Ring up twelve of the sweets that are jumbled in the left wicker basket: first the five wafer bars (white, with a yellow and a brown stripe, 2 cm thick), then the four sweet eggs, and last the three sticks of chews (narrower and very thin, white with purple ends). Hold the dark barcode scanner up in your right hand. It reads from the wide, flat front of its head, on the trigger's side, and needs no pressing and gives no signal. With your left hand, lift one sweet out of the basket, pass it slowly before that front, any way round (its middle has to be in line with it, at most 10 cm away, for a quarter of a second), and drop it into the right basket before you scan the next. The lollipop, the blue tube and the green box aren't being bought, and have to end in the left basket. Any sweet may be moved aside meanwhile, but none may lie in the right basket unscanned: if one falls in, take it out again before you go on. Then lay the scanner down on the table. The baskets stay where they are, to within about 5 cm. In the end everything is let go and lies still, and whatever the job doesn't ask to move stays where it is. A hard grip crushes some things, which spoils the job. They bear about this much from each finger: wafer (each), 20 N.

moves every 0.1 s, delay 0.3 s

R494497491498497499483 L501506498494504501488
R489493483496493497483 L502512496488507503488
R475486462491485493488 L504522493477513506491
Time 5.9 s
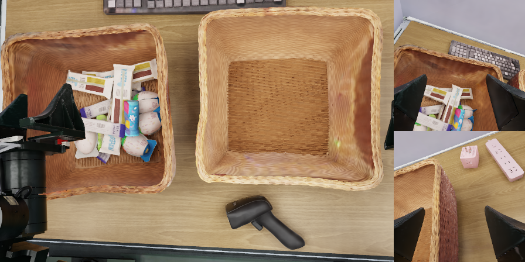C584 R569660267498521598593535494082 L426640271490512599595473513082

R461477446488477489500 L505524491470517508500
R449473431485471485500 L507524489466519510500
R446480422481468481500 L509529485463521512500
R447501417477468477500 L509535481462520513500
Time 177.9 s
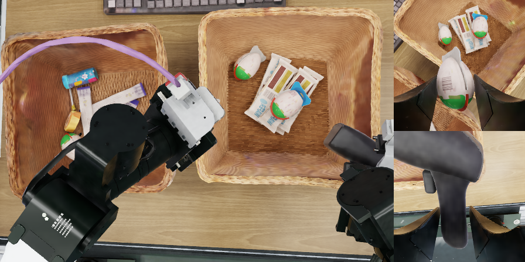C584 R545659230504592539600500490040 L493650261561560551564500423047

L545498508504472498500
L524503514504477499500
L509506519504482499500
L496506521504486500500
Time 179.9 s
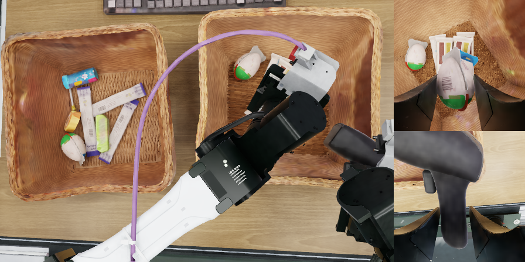C584 R545659230504592539600500490040 L519680275539569561585498448047

L497505507503500501517
L497503506504499501514
L495504506503498502500
L494505506503497503500
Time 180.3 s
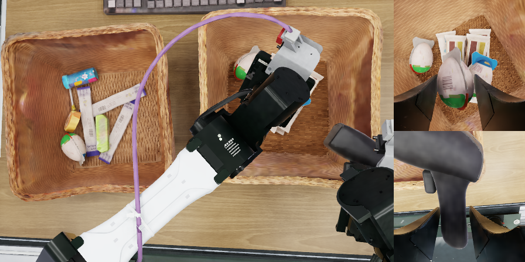C584 R545659230504592539600500490040 L517685278540571558584497446062

L493505506503497503500
L493505506503497503500
L494505505503497503500
L495502504502498502500
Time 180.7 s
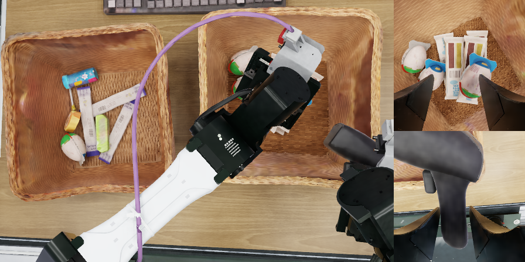C584 R545659230504592539600500490040 L517685279540571559584497446062

L497500503
L499499501
hold
hold
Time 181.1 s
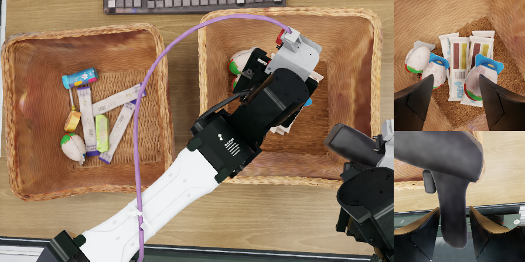C584 R545659230504592539600500490040 L516686280537570561585500448062

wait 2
L495492497500497500494
L490485495500493501494
L476466490500485503495
L463448484500477505500
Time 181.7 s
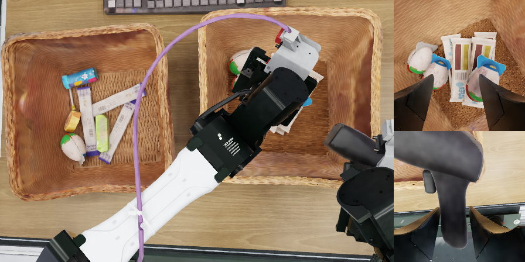C584 R545659230504592539600500490040 L516686280537570561585501448061

L448429479501470506500
L439411478504465504500
L427417474504462504500
L414434471502460505500
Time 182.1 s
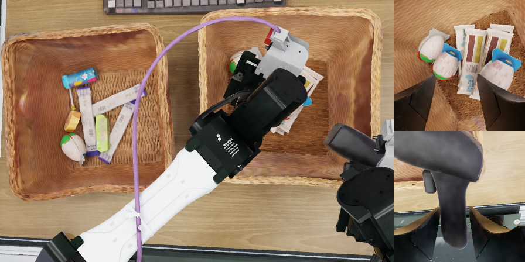C584 R545659230504592539600500490040 L507683279520574564592508462057

L404459468498460506500
L400476468497460507500
L396488471497460507500
L395497469497460507500
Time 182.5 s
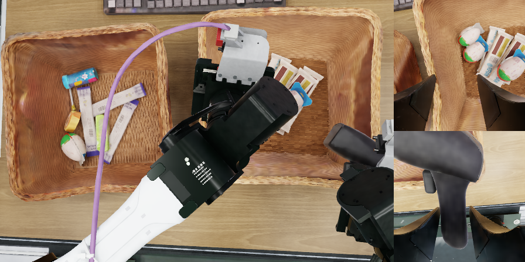C584 R545659230504592539600500490040 L489663274496572570599511494057

L400509468496462507500
L406516469497463506500
L412525470497464506500
L417530471498465506500
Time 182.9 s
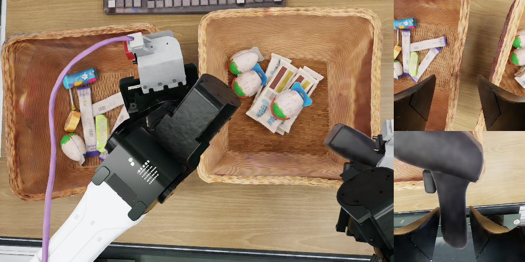C584 R545659230504592539600500490040 L457665268464574557592518535057

L424532473498467506500
L429533476499469505500
L442526482501473504500
L451521486502477504500
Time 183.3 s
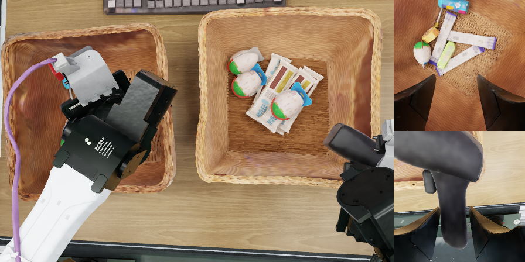C584 R545659230504592539600500490040 L431678261443574535573527562057

L466511491503483503500
L475507493502488503500
L484502494501493503500
L490499494500496504500
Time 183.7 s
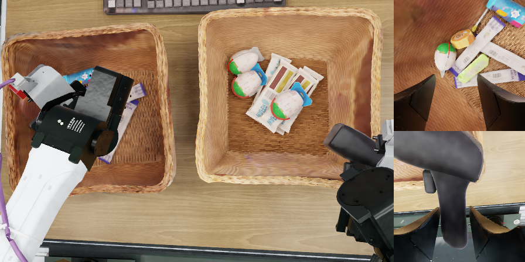C584 R545659230504592539600500490040 L417687258436574521557528577057

L494497494499497504500
L495496493499498504500
L494496493499498504500
L494496493498498504500
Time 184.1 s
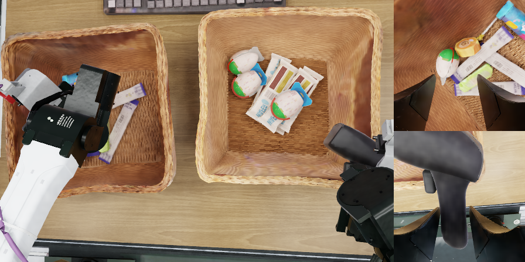C584 R545659230504592539600500490040 L415688258435574520555526579057

L495496493498499504500
L496497493498499503500
L497498494
L499498495
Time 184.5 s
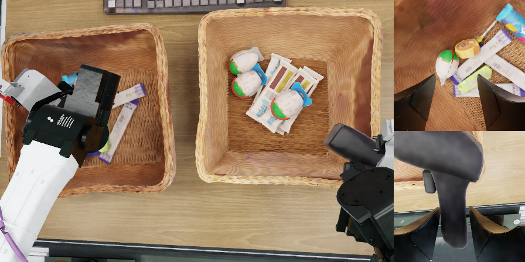C584 R545659230504592539600500490040 L415687258434572520553527581057

L500499497
hold
hold
hold
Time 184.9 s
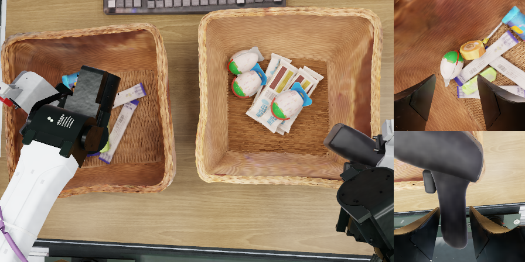C584 R545659230504592539600500490040 L414687256432571518552529580057

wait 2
L499508497500504498500
L496515494499508498500
L493527489498513496500
L492531492499517494500
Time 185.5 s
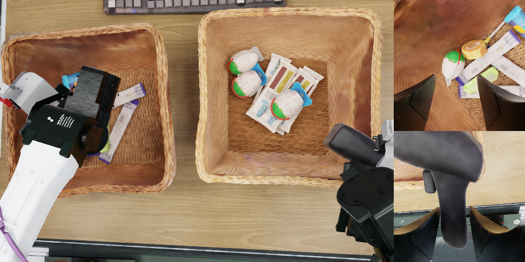C584 R545659230504592539600500490040 L413688255432571517553531579057

L494527500501514493500
L498522508503511493500
L503512516505508494500
L505507515505505495500
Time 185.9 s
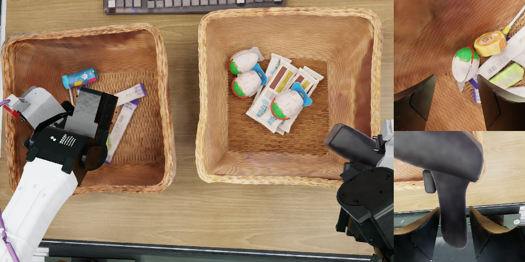C584 R545659230504592539600500490040 L409697247434573520561536570057

L504502512505503495500
L504500510504502496500
L503501508503502496500
L503500507503501496500
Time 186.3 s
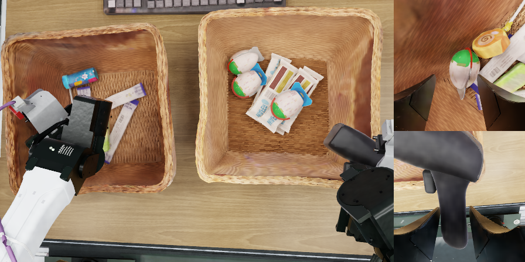C584 R545659230504592539600500490040 L409700249436573524565534568057

L503500506503501496500
L502500503502500497500
L502500502
hold
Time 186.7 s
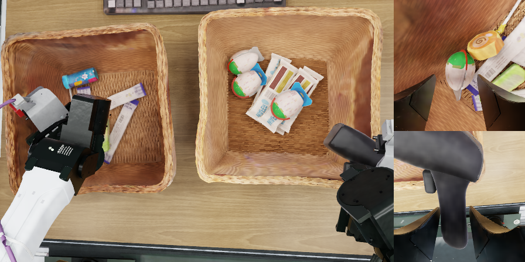C584 R545659230504592539600500490040 L410700251439575526566531568057

hold
hold
hold
L498503499
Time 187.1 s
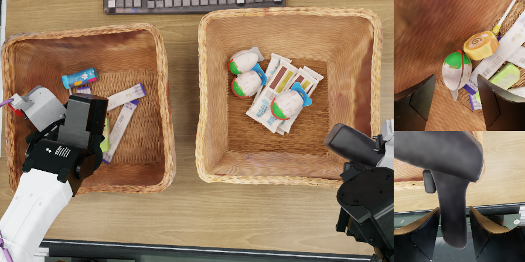C584 R545659230504592539600500490040 L410700251440575527567530568057

L498506499
L497507498
L497509498
L497510499
L498509500
L498510500
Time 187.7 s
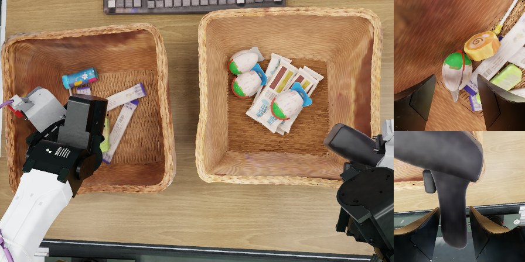C584 R545659230504592539600500490040 L409701251440575526567529569057

L498511500
L498511499
L497512498498501501500
L497513499
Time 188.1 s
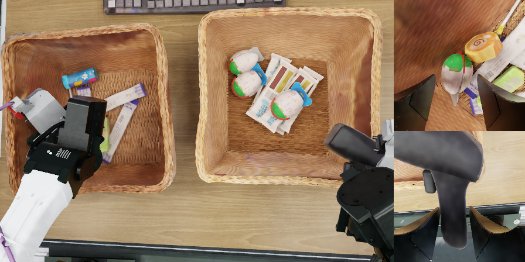C584 R545659230504592539600500490040 L409703251440575527567529569057

L497513498
L497513499
L498513499
L498512499
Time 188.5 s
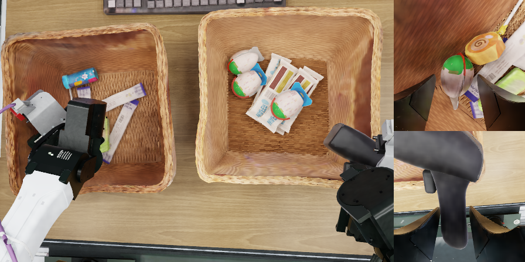C584 R545659230504592539600500490040 L408705250440575527567529568057

L499510499
L499508499
L499507499498500501494
L499507499498500501494
